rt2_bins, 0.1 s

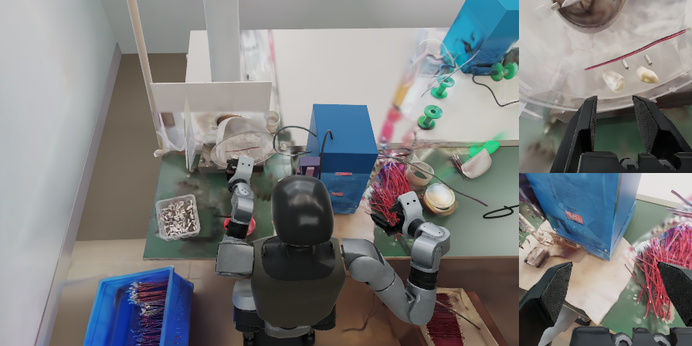R 168 -274 182, 75 34 -58, 39 -92 -3, 82. L 385 146 97, 91 13 -38, -1 -94 -34, 34. Camera -249 104 1060, 53 -3 -85, -3 -100 2

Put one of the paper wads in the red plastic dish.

0 128 128 128 128 128 128 0 128 129 128 128 128 128 150
